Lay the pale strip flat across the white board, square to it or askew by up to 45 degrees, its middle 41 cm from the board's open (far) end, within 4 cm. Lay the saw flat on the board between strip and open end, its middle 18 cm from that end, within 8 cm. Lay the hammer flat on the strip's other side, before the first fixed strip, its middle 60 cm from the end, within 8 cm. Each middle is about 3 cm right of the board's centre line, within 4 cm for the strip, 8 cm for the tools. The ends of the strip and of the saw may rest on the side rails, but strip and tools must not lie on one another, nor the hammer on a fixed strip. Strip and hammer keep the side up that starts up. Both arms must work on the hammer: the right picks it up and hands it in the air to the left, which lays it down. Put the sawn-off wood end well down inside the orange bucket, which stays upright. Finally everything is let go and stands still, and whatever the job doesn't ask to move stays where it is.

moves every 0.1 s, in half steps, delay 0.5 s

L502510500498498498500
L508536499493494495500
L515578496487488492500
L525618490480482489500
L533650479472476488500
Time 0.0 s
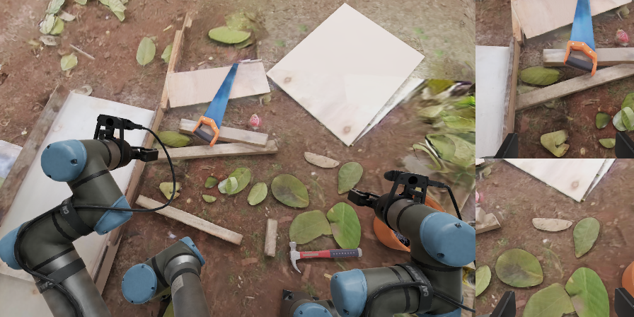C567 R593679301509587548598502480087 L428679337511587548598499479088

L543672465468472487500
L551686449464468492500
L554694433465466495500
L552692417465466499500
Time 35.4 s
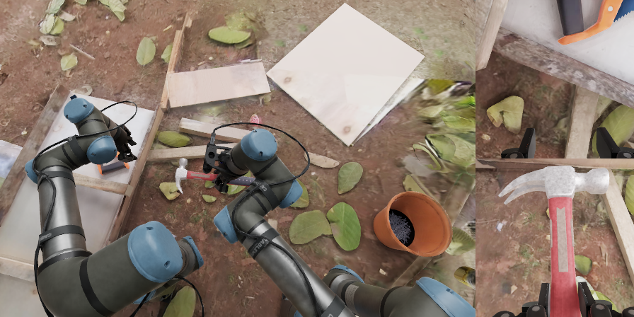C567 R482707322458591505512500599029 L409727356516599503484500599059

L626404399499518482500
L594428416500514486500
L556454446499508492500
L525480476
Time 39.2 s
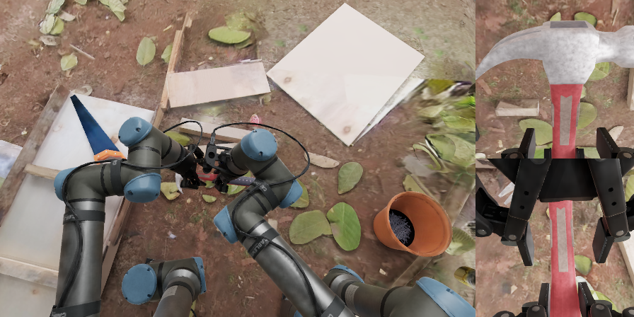C567 R482707322458591505512500599029 L474705323542591496511499599059

L502504500
L502506500
L502506500
L502506500
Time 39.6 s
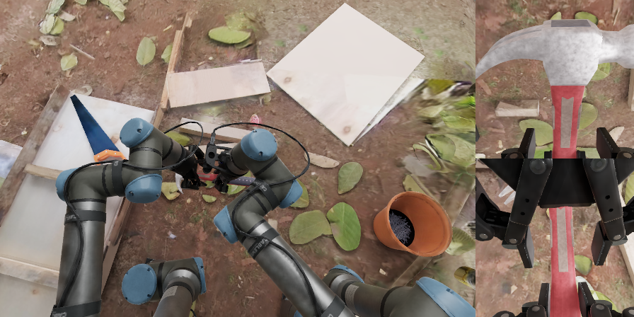C567 R482707322458591505512500599029 L475706323542591496511499599059

L502504498500498500460
L502502500500498500460
L502502498500500500460
L500502500500500500460
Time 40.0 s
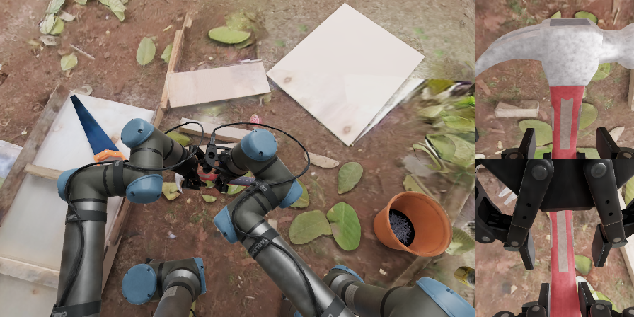C567 R482707322458591505512500599029 L475707323542591496511499599059

L500500500500500500471
L500500500500500500471
L500500500500500500471
hold
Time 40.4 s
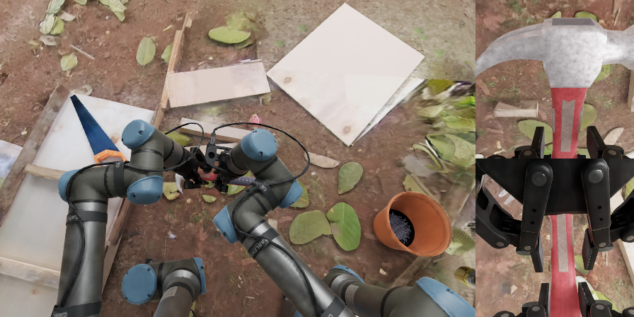C567 R482707322459591505512500599029 L475708323542591496510500599029

hold
hold
hold
hold
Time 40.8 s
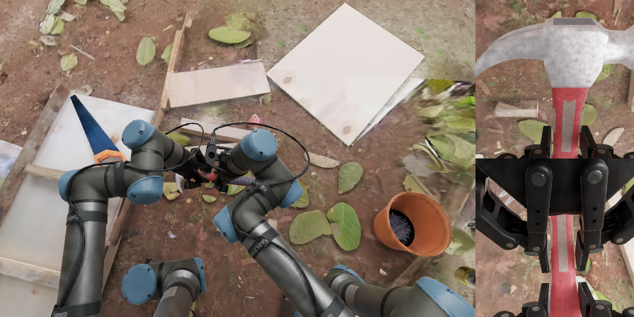C567 R482707322459591505512500599029 L475708323542591496510499599029

hold
hold
hold
R500500500500500500540
R500500500500500500540
R500500500500500500540
R502500502500502500529
R500500502500502500516
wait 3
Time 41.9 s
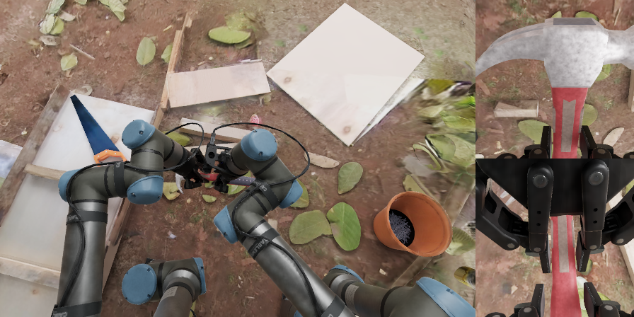C567 R482707322458591505512500599053 L475708323542591496510499599029

hold
hold
hold
hold
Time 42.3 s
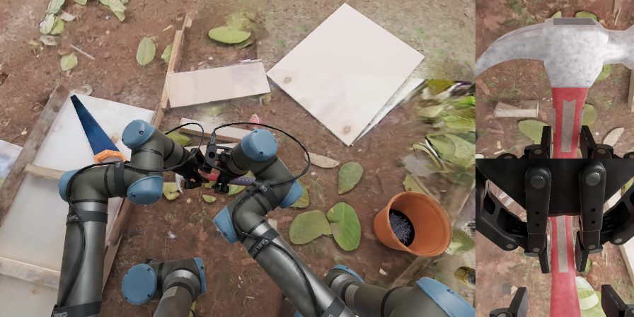C567 R482706322458591505513500599068 L475708323542591496510499599029

hold
R504488499
R506478499
R508466499
R508464499
R508464499
R508466499
R504478499
R502488500
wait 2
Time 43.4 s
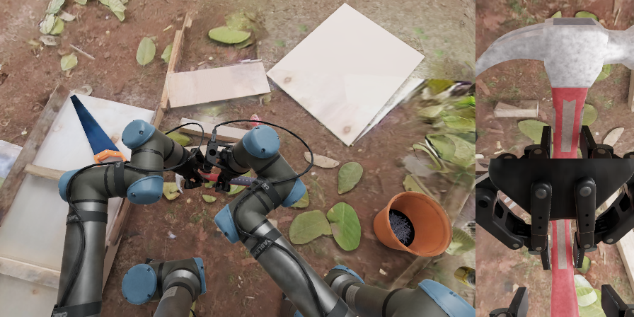C567 R483701322459591505513500599068 L475708323542591496510499599029

hold
hold
hold
hold
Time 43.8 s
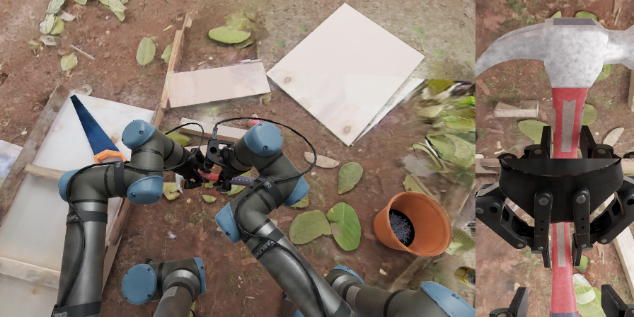C567 R484698322458591505513500599068 L475708323542591496510499599029

L493502505
L473504521
L440510544501500504490
L403516566503502506490
L367522580503502508490
L333528583503502508490
L302534578501502508490
L274542566499504508490
L250546546499504506490
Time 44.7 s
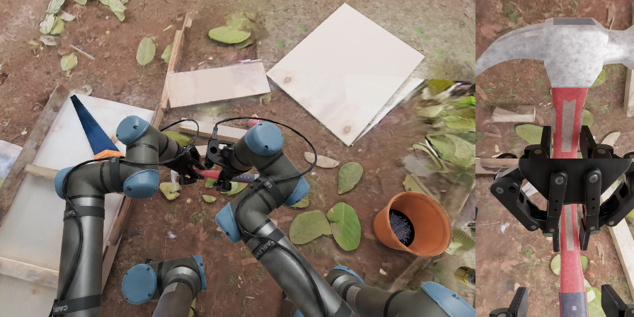C567 R484698322458591505513500599068 L466709330540591497510499599029

L232552520499504504490
L223556489498504502490
L222560457496506499490
L229564426497508496490
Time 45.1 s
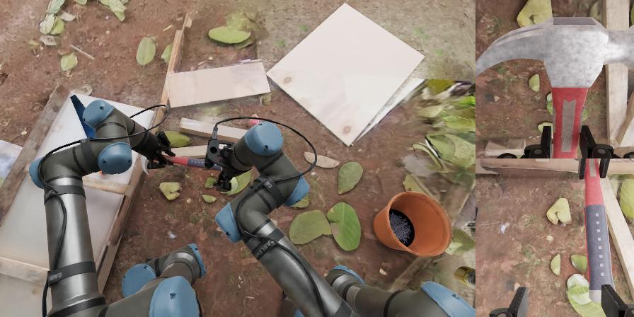C567 R484698322458591505513500599068 L432715344536593497512498599029

L245564399497508494490
L268564379499506492490
L296562366498506490490
L328558361500504490490
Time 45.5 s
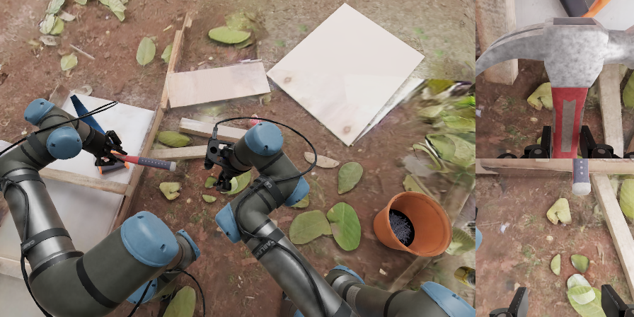C567 R484698322458591505513500599068 L382726344534594495515500599029

L360552368503504491490
L392542383503504491490
L425532411501504494490
L456520442
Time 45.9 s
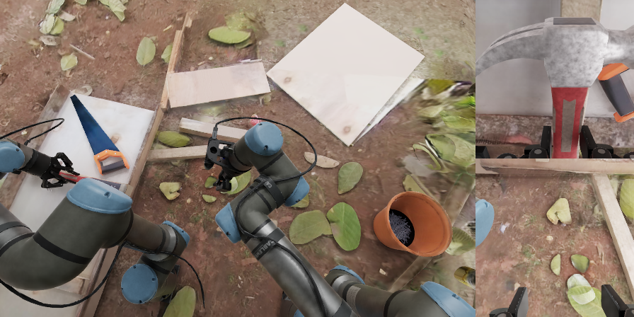C567 R484698322458591505513500599068 L338737324538592493519500598029

L482510475
L495502493
hold
hold
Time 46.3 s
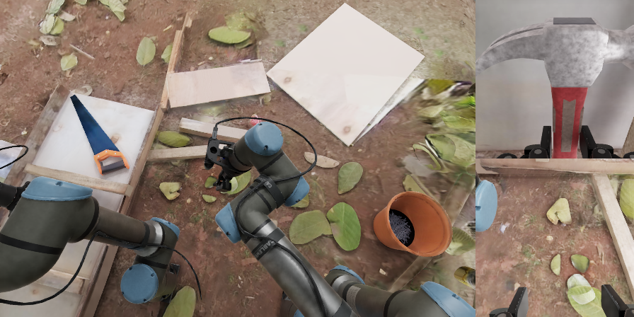C567 R484698322458591505513500599068 L316746302543590493522497598029

hold
L500512500
L500524500
L500534500
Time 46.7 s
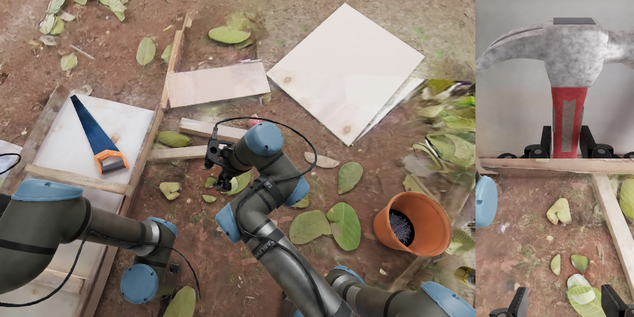C567 R484698322458591505513500599068 L314747299543590493522498598029

L502534500
L502534500502500498490
L502530500
L500530500
L502530500
L502534500
L502532500
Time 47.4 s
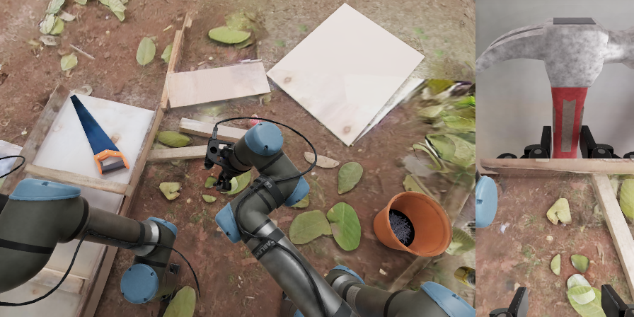C567 R484698322458591505513500599068 L314753299543590493522498598029

L500530500
L502528500
L502522500
L502516500
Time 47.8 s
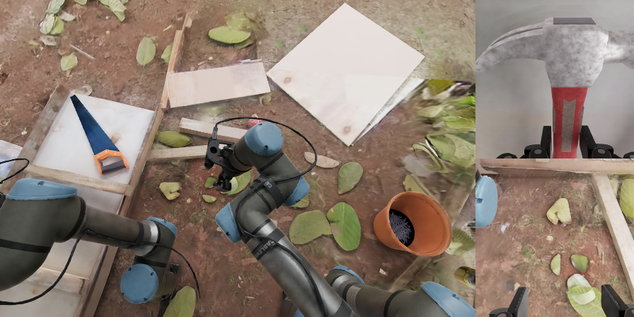C567 R484698322458591505513500599068 L314758299544590493522497598029

L500514500
L502512500
L502510500
L502504500500500500530
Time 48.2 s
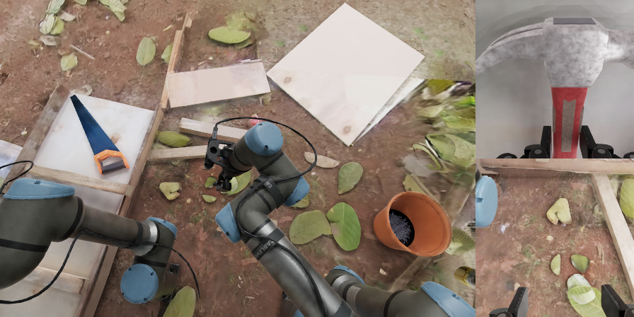C567 R484698322458591505513500599068 L314763299544590493522497598029

L502502500500500500530
L502502500500500500530
L502502500500500500522
L500500500500500500510
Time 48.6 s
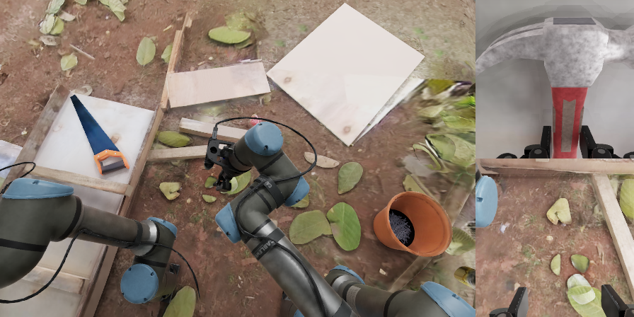C567 R484698322458591505513500599068 L314765299544590493522497598029

hold
hold
hold
hold
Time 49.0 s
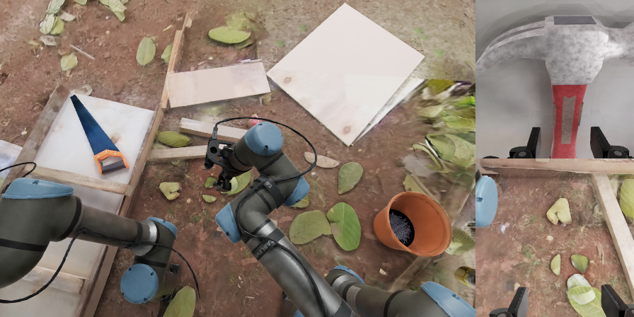C567 R484698322458591505513500599068 L314766299544590493522497598059

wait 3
L500488500
L500476500
L500466500
L500466500
L500468500
L500480500
L500492500
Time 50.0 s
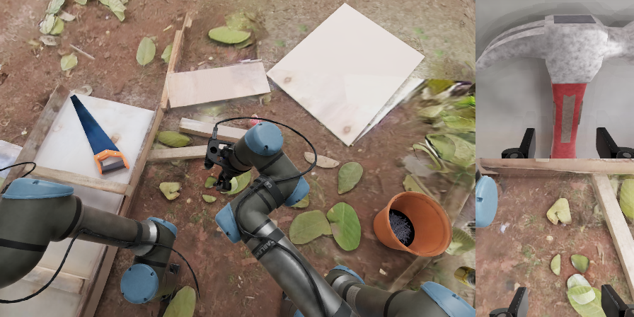C567 R484698322458591505513500599068 L314764299544590493522497598059

hold
hold
L491470509
L478402526
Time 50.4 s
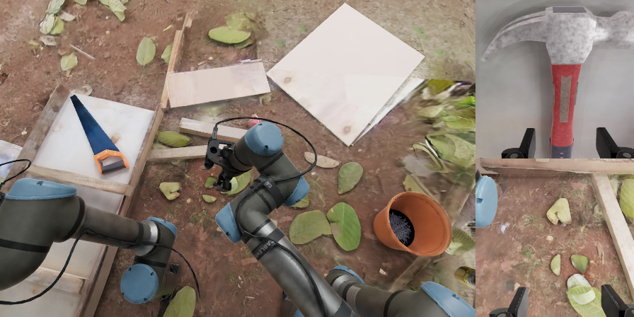C567 R484698322458591505513500599068 L314758299544590493522497598059

L472340539
L481348535
L495418519
L501478506
hold
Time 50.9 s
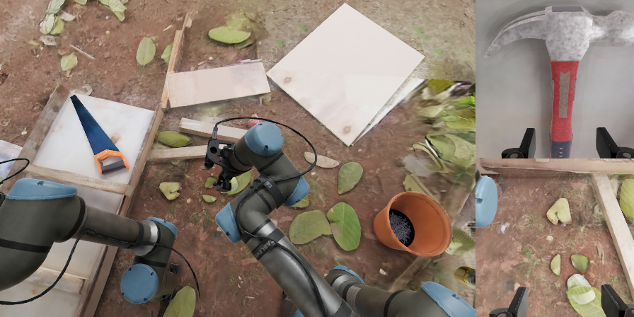C567 R484698322458591505513500599068 L312752300544589493522497598059

hold
hold
R503508495498502498500
R514530486495508495500
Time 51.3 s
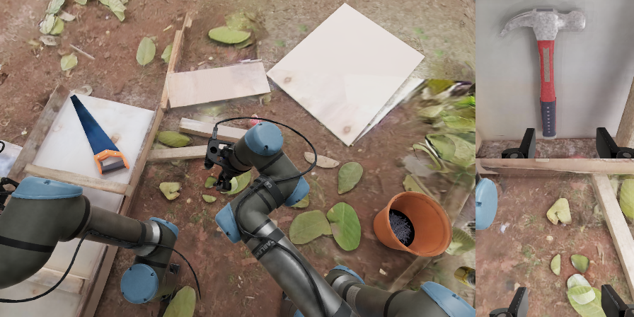C567 R484698322458591505513500599068 L310733305544590493522497598059

R530564471491520491500
R548596456486530486500
R564618443481540483500
R578636431480546479500
R592650418480552479500
R603656411484554476500
R611656407484554476500
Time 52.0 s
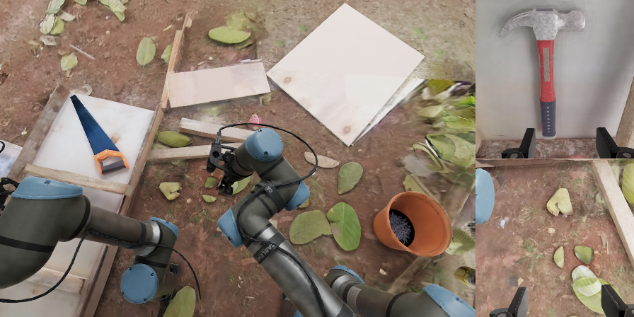C567 R489708318463593505523504597068 L310733305544590493522497598059

R613648409488554474500
R614638413490550475500
R605620421495544479500
R592600431497536482500
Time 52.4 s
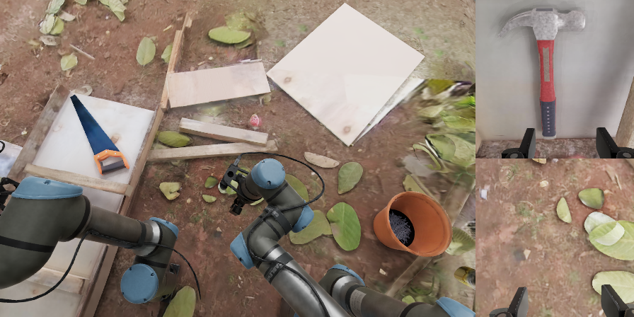C567 R505734304477597502553511584068 L310733305544590493522497598059

R570574446498528486500
R545544466498518490500
R520520485499508496500
R505506495
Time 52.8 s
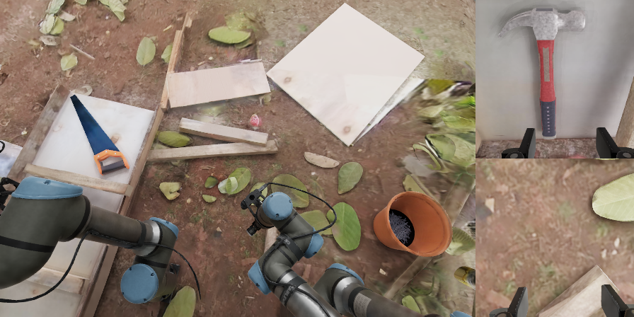C567 R526760288493600500579505562068 L310733305544590493522497598059

hold
hold
hold
R500502500500538500500
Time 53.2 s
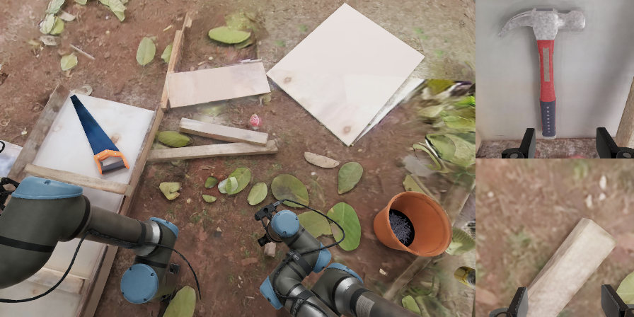C567 R535769280500600500586500550068 L310733305544590493522497598059

R500500500500576500500
R500500500500606500500
R500500500500606500500
R500514500500566500500
R500524498500526500500
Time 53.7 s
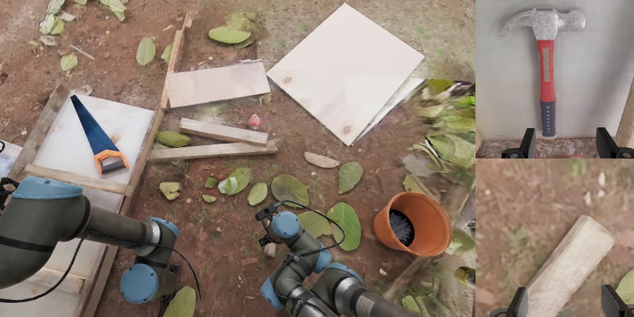C567 R535770280500600500588500547068 L310733305544590493522497598059

R500534498
R500532498
R500530500
R500526498
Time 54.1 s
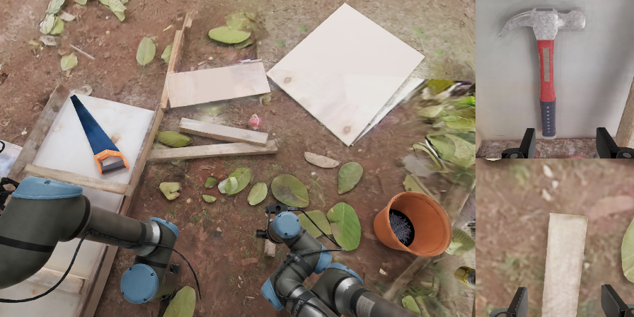C567 R535770280500600500599500485068 L310733305544590493522497598059

R500524498
R500522498
R500516500
R500512500
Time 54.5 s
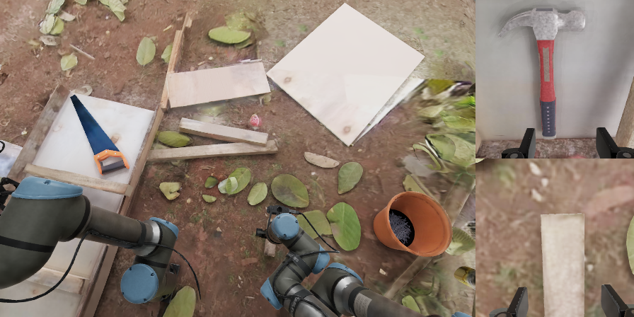C567 R535776280500600500599500486068 L310733305544590493522497598059

R500512500
R500510500
R500506500
R500500500498500500460
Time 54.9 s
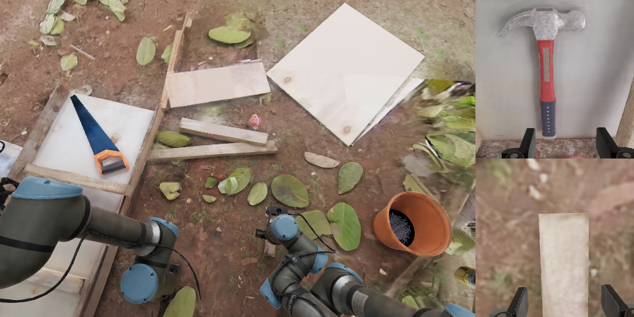C567 R535780280500600500599500486068 L310733305544590493522497598059

R502500498498500500460
R500498500498500500460
R500498500500500500460
R500496500500500500460
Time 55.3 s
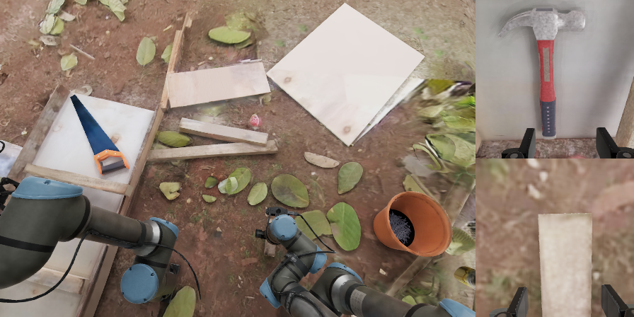C567 R535781280500600500599500486068 L310733305544590493522497598059

R500496500500500500460
R500496500500500500460
hold
R498486500
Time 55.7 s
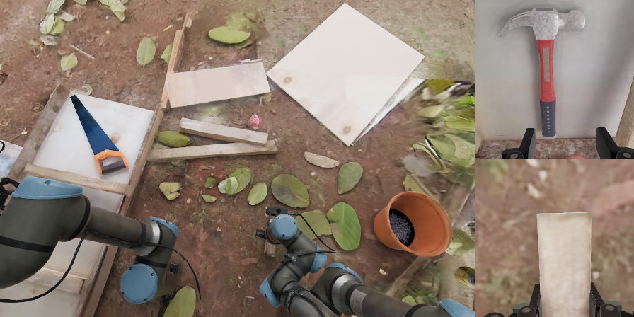C567 R535781280500600499599500486041 L310733305544590493522497598059

R498474500
R498464502
R500470502
R500482502
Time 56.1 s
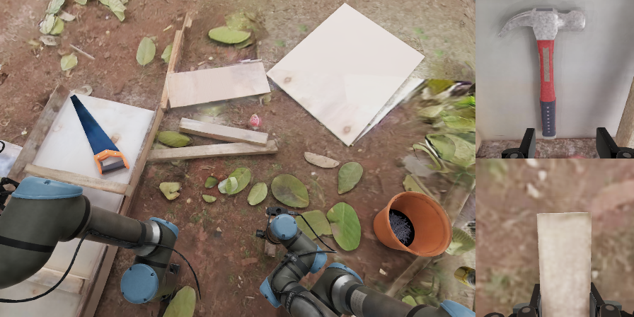C567 R535781280500600500599500486041 L310733305544590493522497598059

R500494500
hold
hold
R503496506
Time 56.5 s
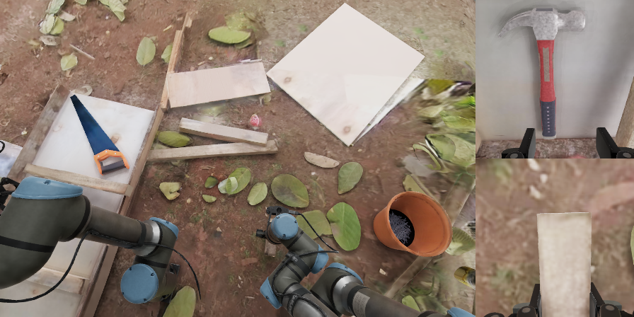C567 R535776280500600499599500486041 L310733305544590493522497598059

R509490517500504500490
R522478537500508500490
R537468555500512500490
R556458572500514500490
R576450583500518500490
R600442591500522500490
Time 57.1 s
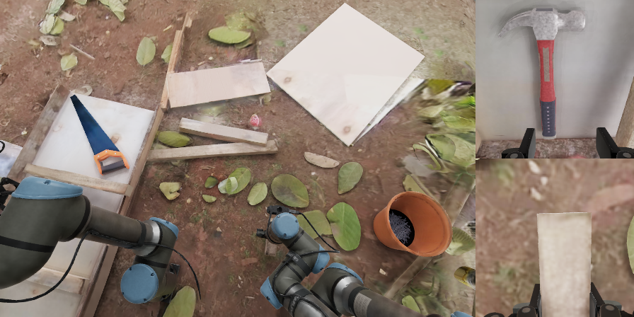C567 R536774281500600500599500486041 L310733305544590493522497598059

R626436593500524500490
R652434589500524500490
R677430581500524500490
R699430566500526500490
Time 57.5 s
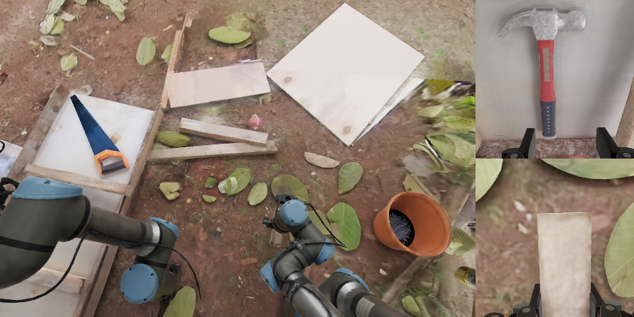C567 R545767293500600500597500477041 L310733305544590493522497598059

R718428544500528500490
R732430520500528500490
R736432493500526500490
R734436467500524500490
